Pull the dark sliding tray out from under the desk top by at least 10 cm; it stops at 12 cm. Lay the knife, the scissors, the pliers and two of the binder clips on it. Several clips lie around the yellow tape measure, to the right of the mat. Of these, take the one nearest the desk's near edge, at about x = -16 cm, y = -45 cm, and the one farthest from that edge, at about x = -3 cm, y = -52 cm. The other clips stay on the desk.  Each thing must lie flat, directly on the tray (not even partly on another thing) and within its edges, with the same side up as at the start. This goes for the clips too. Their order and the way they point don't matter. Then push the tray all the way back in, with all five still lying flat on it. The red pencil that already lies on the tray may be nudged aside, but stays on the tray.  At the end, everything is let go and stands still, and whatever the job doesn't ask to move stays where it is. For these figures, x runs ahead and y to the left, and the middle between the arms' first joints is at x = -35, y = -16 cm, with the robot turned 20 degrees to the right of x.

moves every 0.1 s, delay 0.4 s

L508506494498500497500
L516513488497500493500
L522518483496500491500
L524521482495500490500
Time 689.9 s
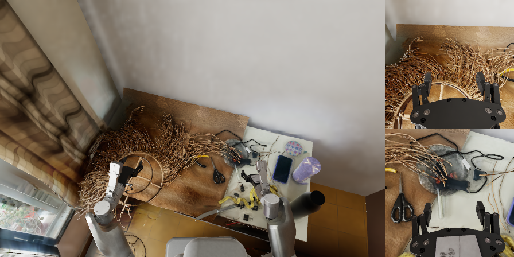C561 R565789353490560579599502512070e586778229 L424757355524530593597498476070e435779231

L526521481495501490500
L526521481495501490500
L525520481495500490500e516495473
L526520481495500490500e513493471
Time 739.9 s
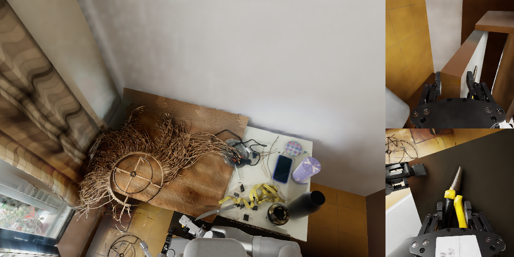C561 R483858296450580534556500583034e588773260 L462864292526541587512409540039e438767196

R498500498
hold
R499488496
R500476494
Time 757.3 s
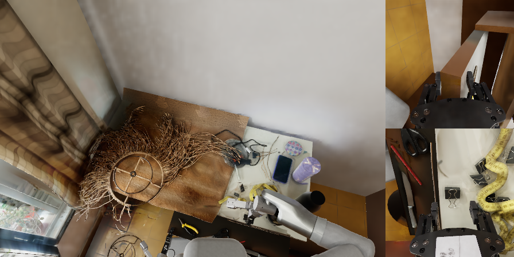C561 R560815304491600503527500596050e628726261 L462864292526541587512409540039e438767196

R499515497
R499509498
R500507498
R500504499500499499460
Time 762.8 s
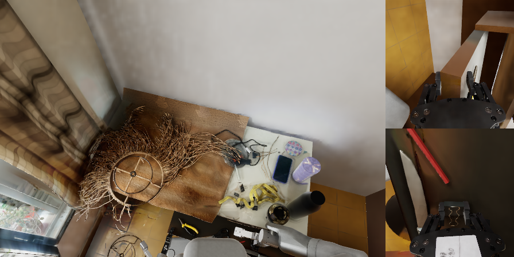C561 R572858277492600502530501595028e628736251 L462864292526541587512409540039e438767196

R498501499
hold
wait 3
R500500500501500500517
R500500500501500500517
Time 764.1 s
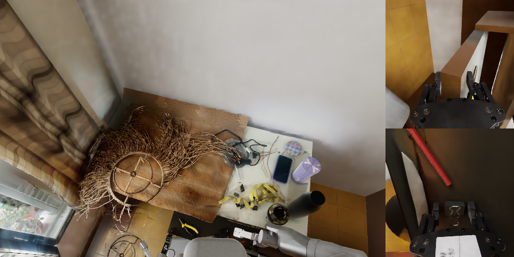C561 R572859277491600502530500595044e628736251 L462864292526541587512409540039e438767196

R499475497
R497467499
R494465501501499500500
R491465502
R490465503501498500500
R489465502500498500507
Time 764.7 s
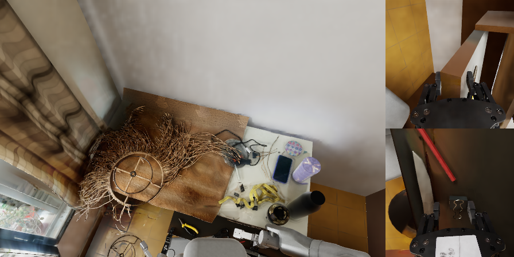C561 R570851275492600502530501596044e629732249 L462864292526541587512409540039e438767196

R489465503500498500507
R488466506499497501507
R488466508497496502500
R490468517499495501500
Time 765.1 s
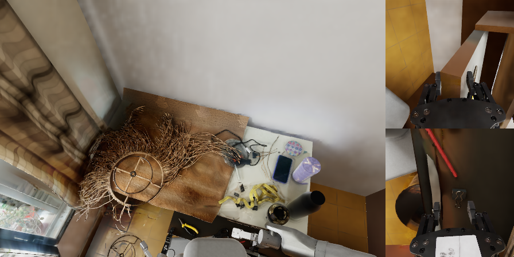C561 R566837275492600501527501596046e631727248 L462864292526541587512409540039e438767196

R492470524500494500500
R492475530503491501500
R491479536506490501500
R494486536504490501500
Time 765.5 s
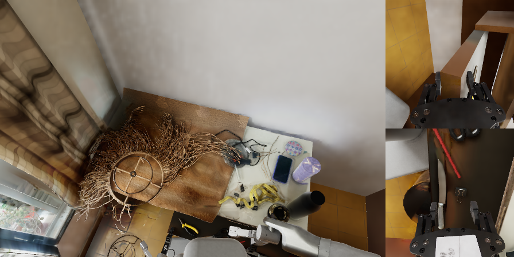C561 R561824276490599496521506598052e632724249 L462864292526541587512409540039e438767196

R495490538503489501500
R498494540503489500500
R498496539502489500500
R499498539501490501500
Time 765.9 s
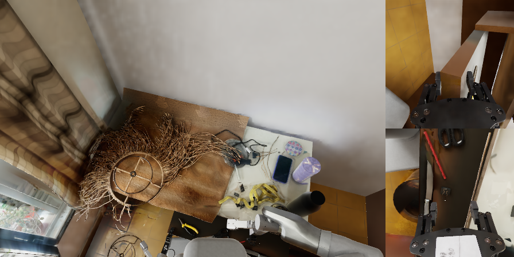C561 R559816288489599498507503600052e631722254 L462864292526541587512409540039e438767196

R500499540501490501500
R501499540501490500500
R500499539500490500500
R500499539500489500500
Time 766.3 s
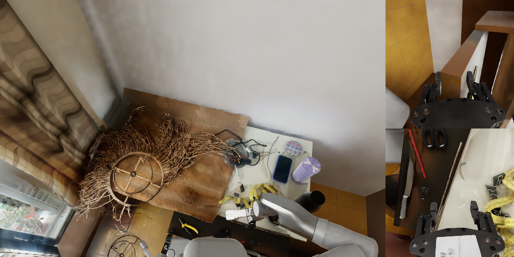C561 R558814302488599498491501600052e628722262 L462864292526541587512409540039e438767196

R500499539501489500500
R500499539501490501500
R500499536501491501500
R500499525501495500500
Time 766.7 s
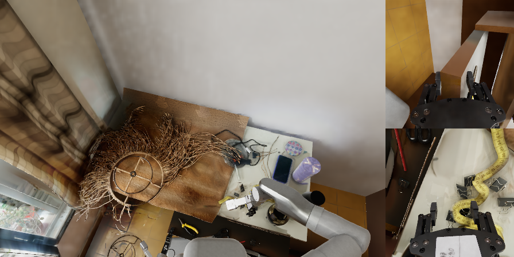C561 R559815317488599495475501597052e624722271 L462864292526541587512409540039e438767196

R499499521500495500500
R499499521500494500500
R500499521501495500500e489492515
R499499517501496500500e491490513
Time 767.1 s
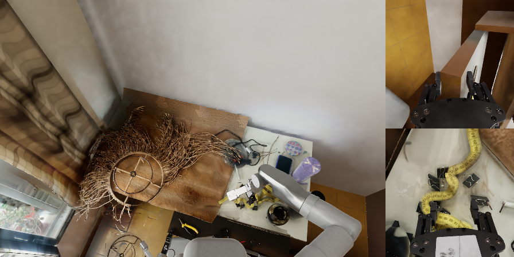C561 R560815329488599495463500593052e620722278 L462864292526541587512409540039e438767196

R501498511
R499498509500498500500
R499499509
R499499509500498500500
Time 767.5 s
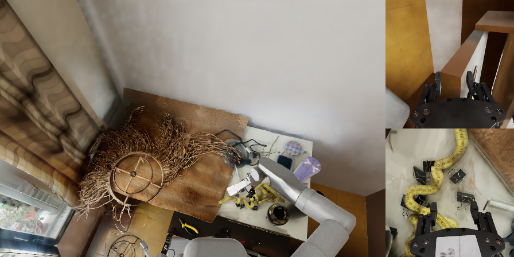C561 R560815336488599494456500590052e616721282 L462864292526541587512409540039e438767196

R499499509500497500500e494491508
R499499509e493489508
R501498510501498500500
R500498507
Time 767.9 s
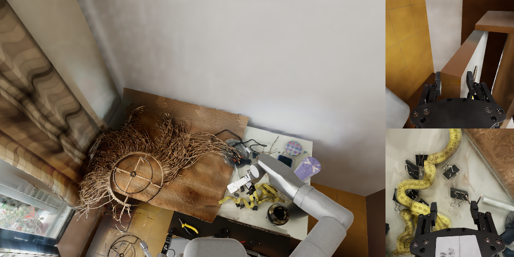C561 R560815339488599493454501589052e614720285 L462864292526541587512409540039e438767196

R499499504
R499499502
R499499502
R499499502
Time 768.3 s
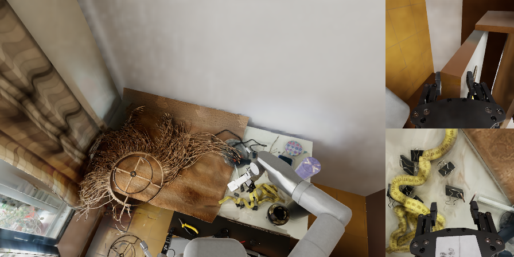C561 R560815341488599493451500587052e613718287 L462864292526541587512409540039e438767196

R499499502
hold
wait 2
R499508500500499500500
R498517499
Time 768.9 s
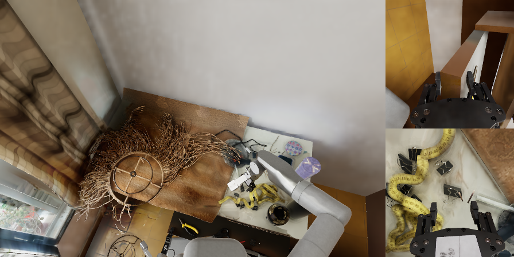C561 R560814342488599493451500587052e612718288 L462864292526541587512409540039e438767196

R498525496499498500500
R499527495
R499521496
R500516496
R500511498
R500508498e496498503
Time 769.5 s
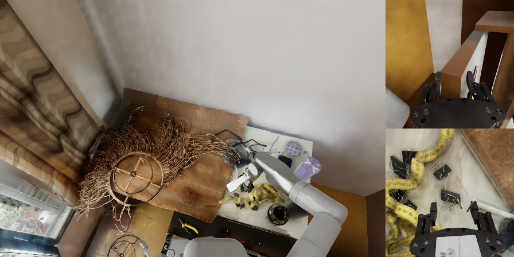C561 R558822342487599493449499586052e610720289 L462864292526541587512409540039e438767196

R500505498500499499460e497497503
R501501500500499499460
R501500500500500500460
R501500500500500500468
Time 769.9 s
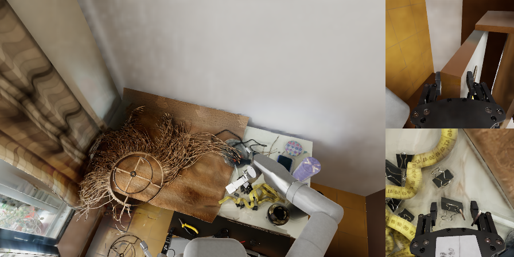C561 R558826341487599493450500586052e609722290 L462864292526541587512409540039e438767196

R501500500500500500468
R501500500500500500468
R501493500
R501487500
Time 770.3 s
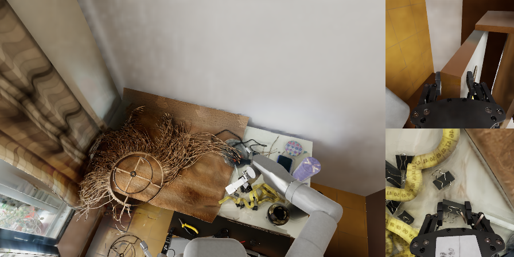C561 R558827341488599493449500586033e608722290 L462864292526541587512409540039e438767196

R501482501
R501481501
R501488501
R501495501
R502499499
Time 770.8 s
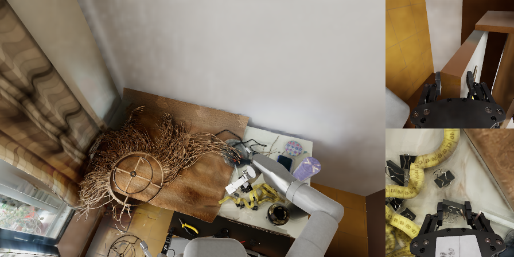C561 R558823341488599492448500586033e609720290 L462864292526541587512409540039e438767196

R502499499
hold
hold
hold
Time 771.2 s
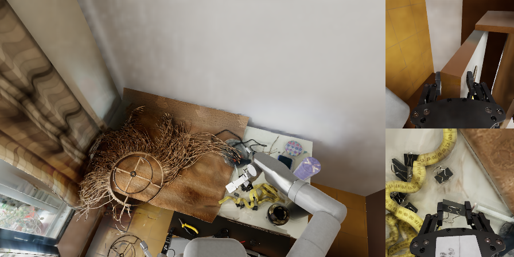C561 R558820341488599493448500586033e610719289 L462864292526541587512409540039e438767196

R505496489
R510492478
R513493471500504499490
R511495467500507500490
R508498464500509500490
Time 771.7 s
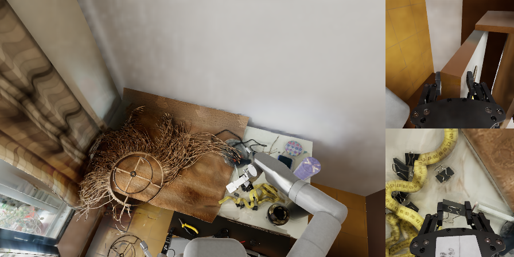C561 R558819339488599493449500586033e612718287 L462864292526541587512409540039e438767196

R506499463500512500490
R504500462500513500490
R505502461499513500490
R505502461499512501490
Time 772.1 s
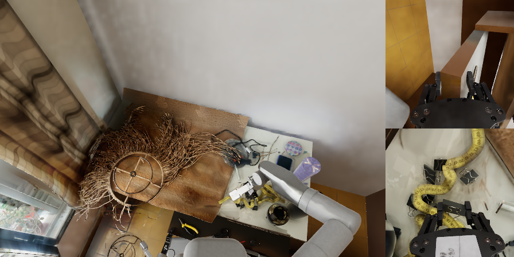C561 R563817327488599494457500590033e620716279 L462864292526541587512409540039e438767196

R505502461499513501490
R505502460499513500490
R505502460499513500490
R505503460499513500490
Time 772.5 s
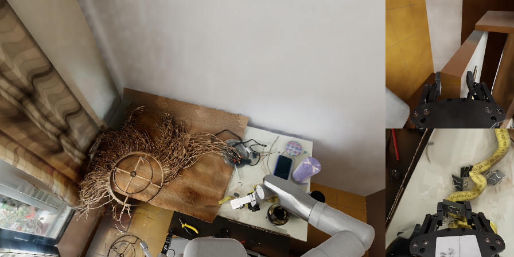C561 R564816313487599497475499597033e627715268 L462864292526541587512409540039e438767196

R506505461499513500490
R507508461498512501490
R509510461498512501490
R513514464498512500490
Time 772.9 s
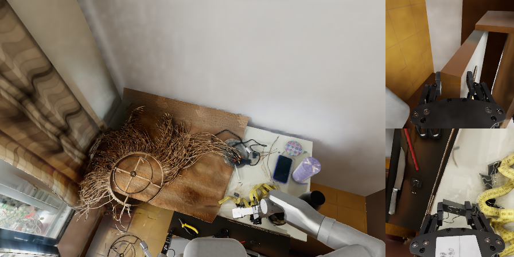C561 R566816299487599500495499600033e631715256 L462864292526541587512409540039e438767196

R514517465498511500490
R516522470498509500490
R517525473499508500490
R520529481499506499490
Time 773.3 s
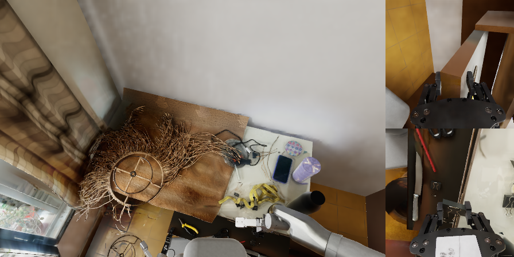C561 R569820286486599502513499599033e634714245 L462864292526541587512409540039e438767196

R520531484499504499490
R520532490
R518533490498501500490
R518533492498502499490
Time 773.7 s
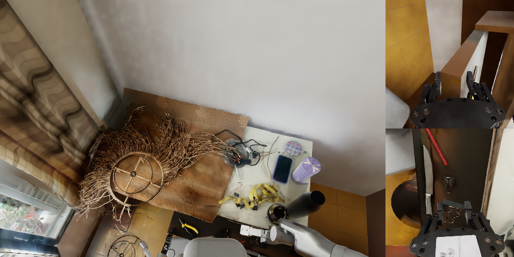C561 R575829277486599504524499597033e634713240 L462864292526541587512409540039e438767196

R518532492
R510520493
R508518494
R506520496500500501490
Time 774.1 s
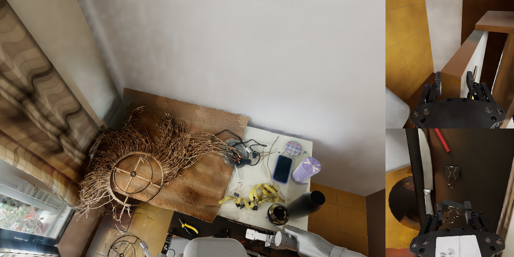C561 R583841274487599504528499596033e634715241 L462864292526541587512409540039e438767196

R507520495e498511504
R505515495e498510502
R502513496
R501512497
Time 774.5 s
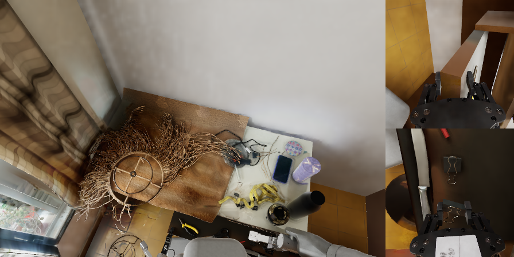C561 R587849273487599505528499596033e634718244 L462864292526541587512409540039e438767196

R500510498
R500509498
R500509497
R500509497
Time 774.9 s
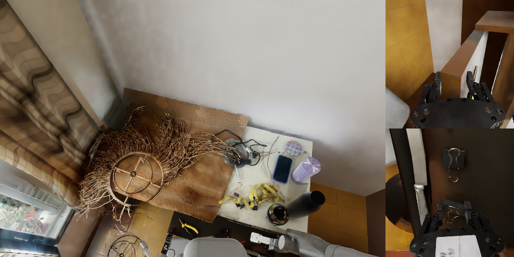C561 R589854272487599504529500596033e633721246 L462864292526541587512409540039e438767196

R500508497
R499506498
R498503498
R497502498
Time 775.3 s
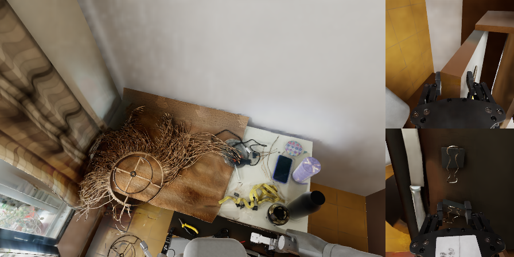C561 R590857272487599504529500596033e633722247 L462864292526541587512409540039e438767196

R498502498
R498502498
R498501497
R498501498
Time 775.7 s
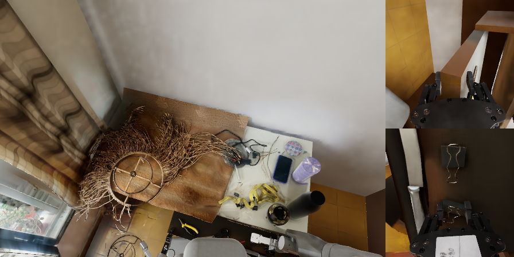C561 R590858272487599504528500596033e632723248 L462864292526541587512409540039e438767196

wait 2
R500500500500500500518
R500500500500500500518
R500500500500500500516
hold
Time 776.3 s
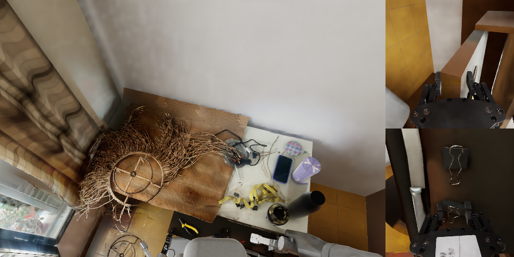C561 R589858271487599504528500596033e632724248 L462864292526541587512409540039e438767196

hold
hold
hold
R500488500
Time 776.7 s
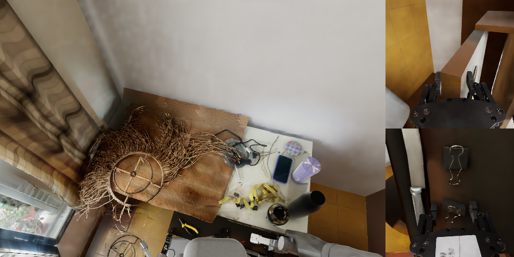C561 R589858271487599504528500596050e632723248 L462864292526541587512409540039e438767196

R500477500
R502468500
R502466500
R501468499
R501472499
R501483501
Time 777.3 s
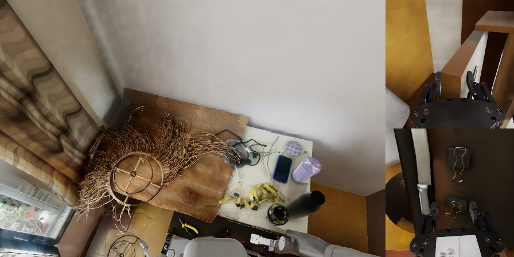C561 R589851270486599503527501596050e633719244 L462864292526541587512409540039e438767196

R502494503
R503498503
R503499502
R503499502
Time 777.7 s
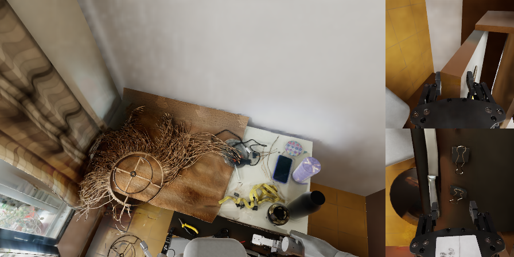C561 R588841269486599503528501596050e635713237 L462864292526541587512409540039e438767196

R502499502
R502499502
R501499501
hold
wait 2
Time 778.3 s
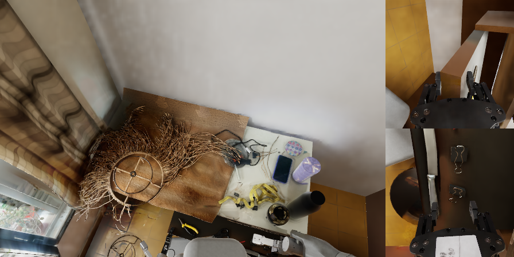C561 R588841269486599504528500596050e635712236 L462864292526541587512409540039e438767196

hold
L503500511
L506500522
L509500533
L509500536
L509500536
L509500533
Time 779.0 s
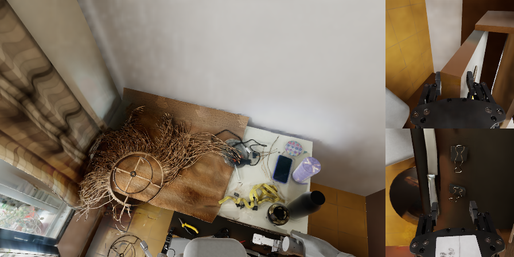C561 R589841269486599504528500596050e635712236 L463864295526541587512409540039e439768197

L506500522
L505500518
L505500518
L506500519
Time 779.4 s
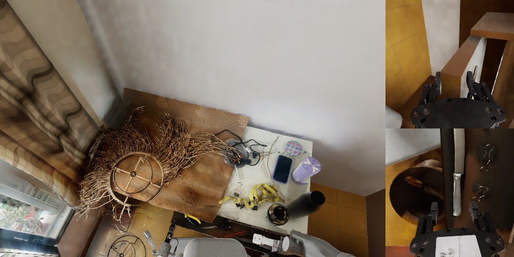C561 R589841269486599504528500596050e635712236 L466864308526542587512409540039e441772203

L505500516
L504500513
L503500511e495503508
L503500509e494502507
